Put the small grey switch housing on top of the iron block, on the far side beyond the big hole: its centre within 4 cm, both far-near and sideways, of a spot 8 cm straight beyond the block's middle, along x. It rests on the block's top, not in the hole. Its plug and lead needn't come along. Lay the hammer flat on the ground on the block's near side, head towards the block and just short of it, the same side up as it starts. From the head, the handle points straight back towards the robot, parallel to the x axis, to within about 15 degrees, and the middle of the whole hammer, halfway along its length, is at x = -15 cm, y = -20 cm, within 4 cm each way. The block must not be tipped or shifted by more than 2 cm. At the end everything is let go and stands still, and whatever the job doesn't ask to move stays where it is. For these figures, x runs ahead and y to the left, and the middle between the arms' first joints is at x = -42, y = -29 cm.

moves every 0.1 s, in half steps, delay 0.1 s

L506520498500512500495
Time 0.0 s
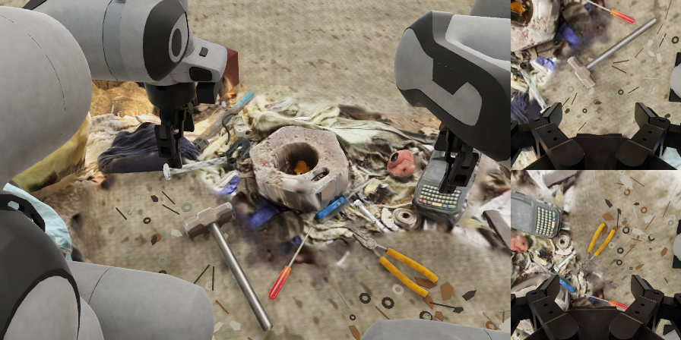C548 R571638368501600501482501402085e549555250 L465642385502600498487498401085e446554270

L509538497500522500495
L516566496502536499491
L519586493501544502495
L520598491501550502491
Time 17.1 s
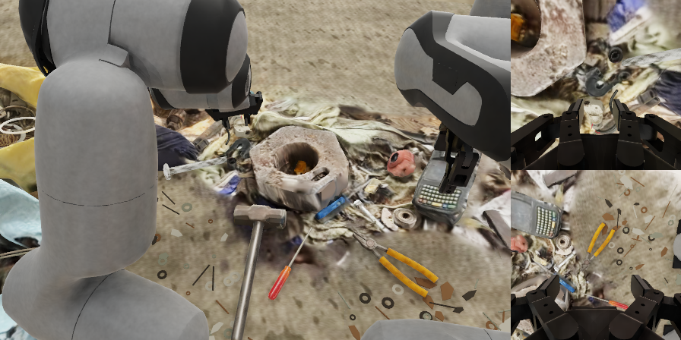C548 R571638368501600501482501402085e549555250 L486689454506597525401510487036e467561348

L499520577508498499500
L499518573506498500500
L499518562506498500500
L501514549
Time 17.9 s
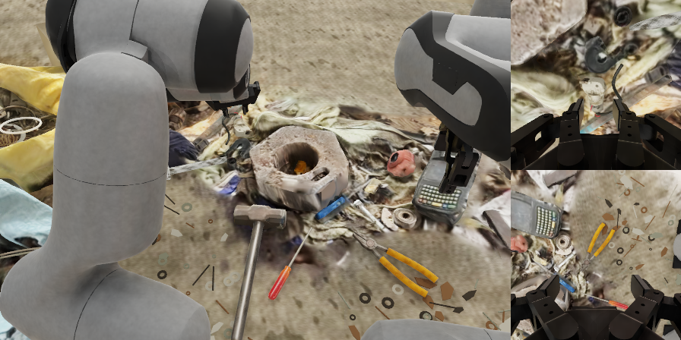C548 R571638368501600501482501402085e549555250 L484691467506596528402511485036e469568356

L501510532
L500510530
L501510525
L502510518
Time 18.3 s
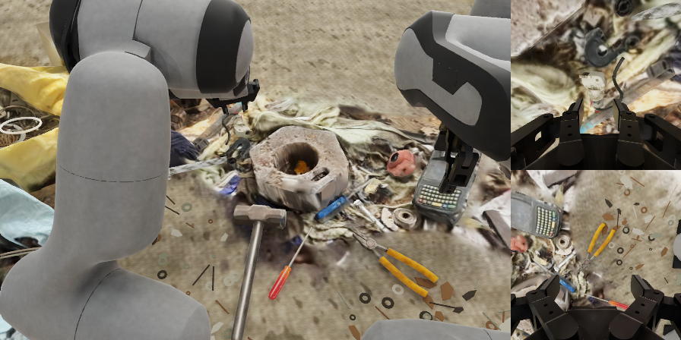C548 R571638368501600501482501402085e549555250 L484692470506596528402511485036e469569358

L503508514
L504508511
L504506511
L503506509
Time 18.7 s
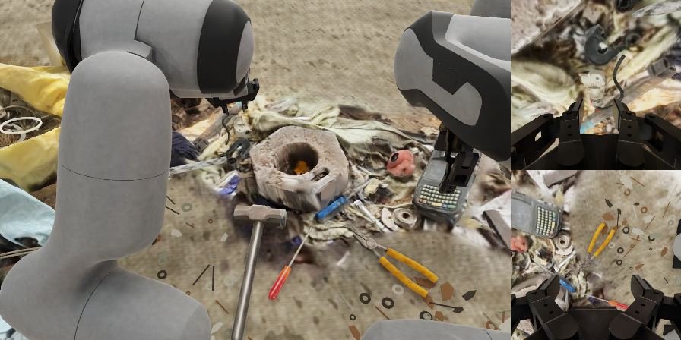C548 R571638368501600501482501402085e549555250 L484692471506596528402511485036e469570358

L503506509
L502504506
L501502504
hold
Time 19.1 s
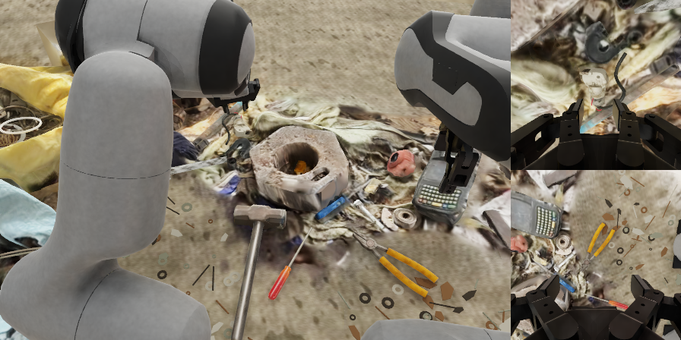C548 R571638368501600501482501402085e549555250 L484693472506596529402511485036e469571359

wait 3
L501514504
L504530511
L507550519
L506562523
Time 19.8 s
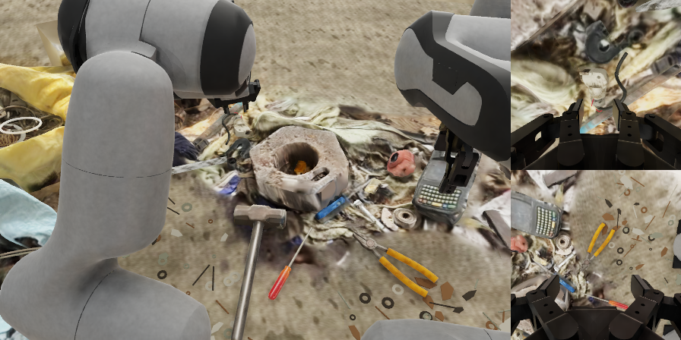C548 R571638368501600501482501402085e549555250 L485695473506596528402510485036e469572361

L506564528
L503546525
L501536525
L501528525506498500500
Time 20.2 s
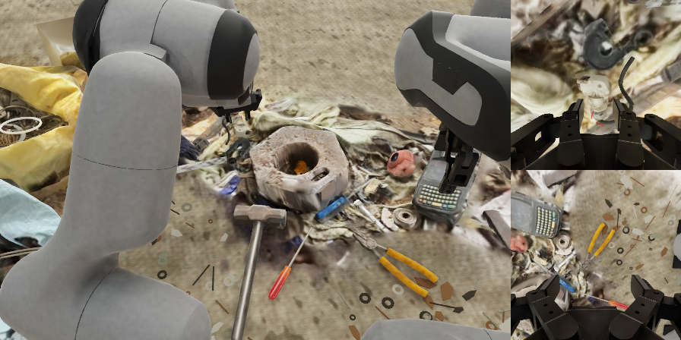C548 R571638368501600501482501402085e549555250 L486703474506596526402510485036e471577365

L500524523506498500500
L502522523506500500500
L501522521506500500500
L502520518506500500500
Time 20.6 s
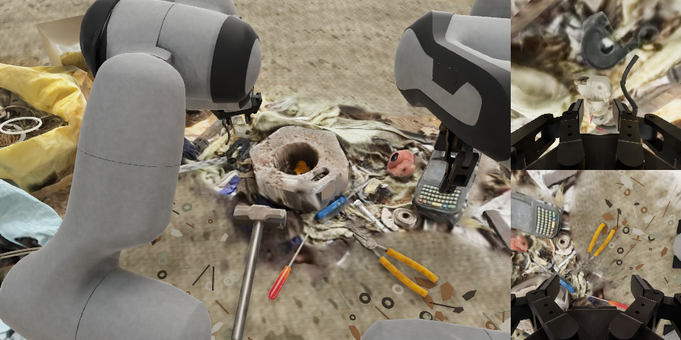C548 R571638368501600501482501402085e549555250 L486707476505597526402509485036e471580367

L500516517508498499500
L500514517508498499500
L500514517506498500500
L499514513506500500500
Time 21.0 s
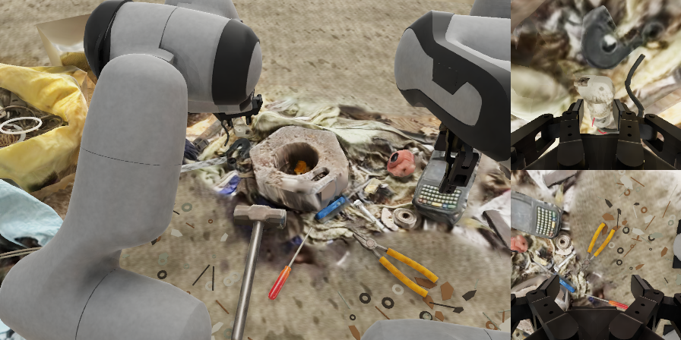C548 R571638368501600501482501402085e549555250 L486709477505596526402510485036e471582368

L498514511
L497512510
L497512510
L497512510
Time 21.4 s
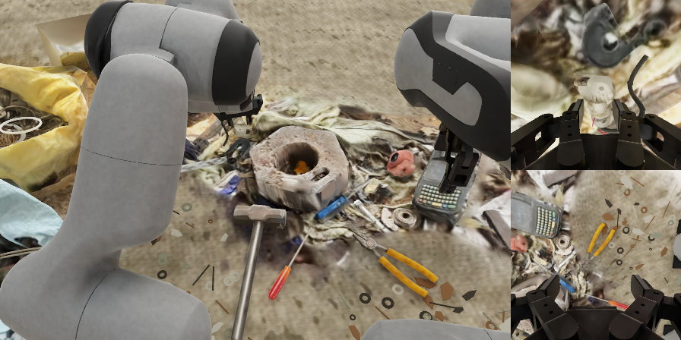C548 R571638368501600501482501402085e549555250 L486709477506596526402510485036e471582369

L496512508
L495510504
L494508502
hold
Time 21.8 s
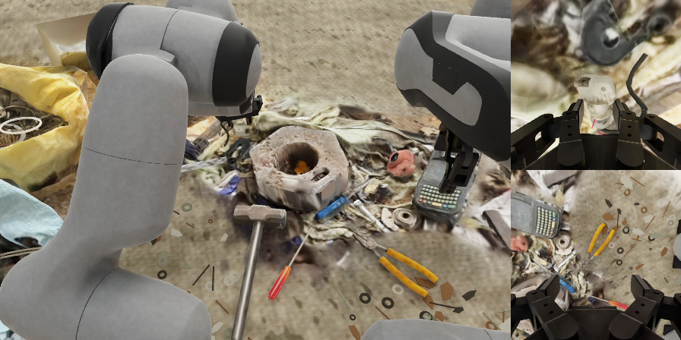C548 R571638368501600501482501402085e549555250 L486711478505596529402510485036e471584370

L503494501
L506490500
L506488500
L506490498
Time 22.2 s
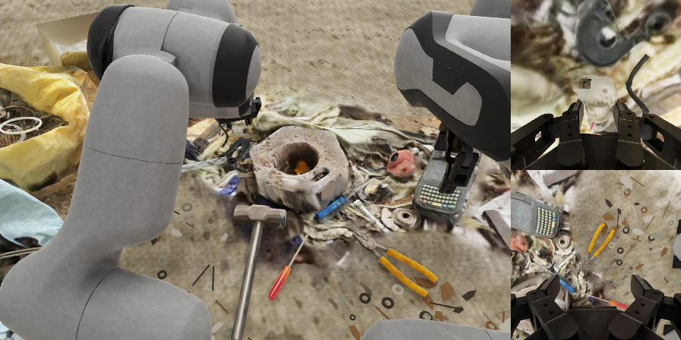C548 R571638368501600501482501402085e549555250 L485712479505596529402510485036e471584370

L503490497
L500492496
L500492496
L500494496
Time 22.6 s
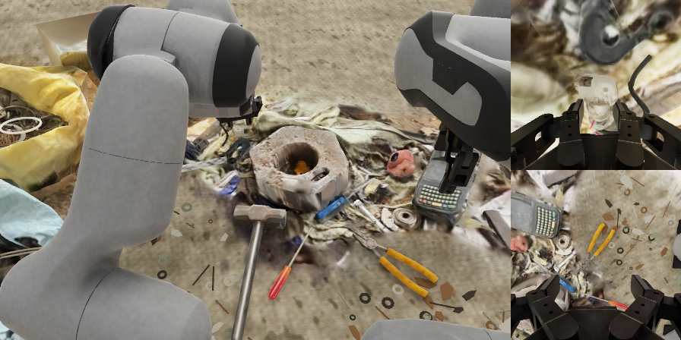C548 R571638368501600501482501402085e549555250 L486711479506595529402510485036e471584370

L498494494
L498496494
L497498492
L497500492
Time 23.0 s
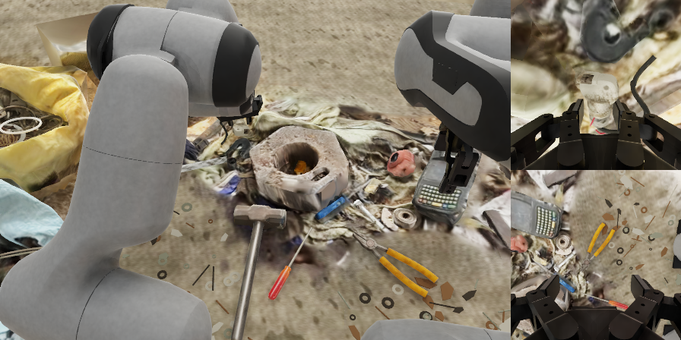C548 R571638368501600501482501402085e549555250 L486711479506595530402510486036e471584370

L497500492
L497500492
L498500494
L499500496
hold
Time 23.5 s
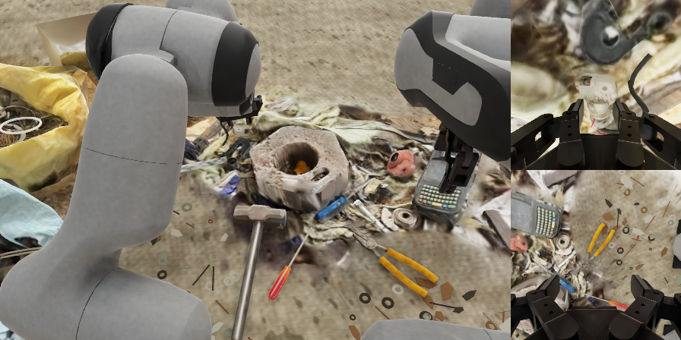C548 R571638368501600501482501402085e549555250 L486710478506595529402510486036e471584370

hold
hold
hold
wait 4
L498502501500498500464
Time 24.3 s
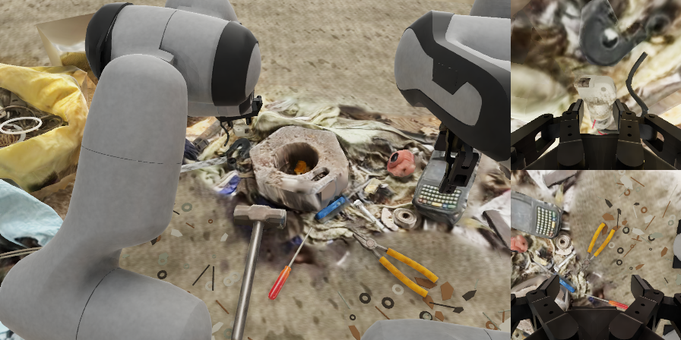C548 R571638368501600501482501402085e549555250 L486710478506596529402510486036e471583370

L498502501500498500464
L501502502500498500466
L501502502500500500466
L501502502500500500466
